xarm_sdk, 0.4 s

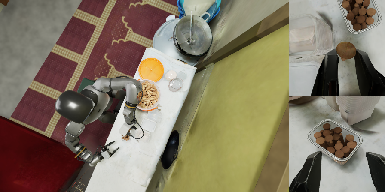R 232 -203 109, 42 77 -48, 87 -49 -3, 47. L 261 -29 171, 24 -50 -83, -97 -4 -26, 16. Camera 249 171 1035, -2 4 -100, 86 50 0
right.set_servo_cartesian([232.2, -203.4, 108.8, -176.7, -61.4, 57.8])
right.set_gripper_position(493)
left.set_servo_cartesian([260.9, -29.0, 170.9, -162.8, -29.6, -96.4])
left.set_gripper_position(169)

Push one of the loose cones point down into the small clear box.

right.set_servo_cartesian([239.4, -195.9, 103.4, -177.6, -62.3, 62.0])
right.set_gripper_position(418)
left.set_servo_cartesian([264.7, -49.5, 161.1, -163.3, -34.9, -89.7])
left.set_gripper_position(101)
